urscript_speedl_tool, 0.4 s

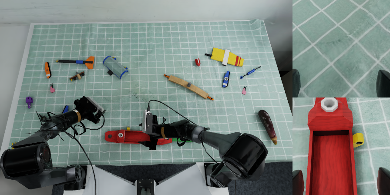R -20 870 160, -73 68 6, 5 -3 100, 70. L -230 884 288, 45 73 52, 75 2 -67, 73. Camera 928, 0 93 36, 100 0 0

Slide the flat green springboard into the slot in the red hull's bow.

speedl(in_tool([-0.005, -0.010, 0.024, 0.01, -0.01, 0.01]), a=5) # right
rq_move(79) # right
speedl(in_tool([0.000, -0.001, 0.000, 0.00, 0.00, 0.00]), a=5) # left
rq_move(73) # left
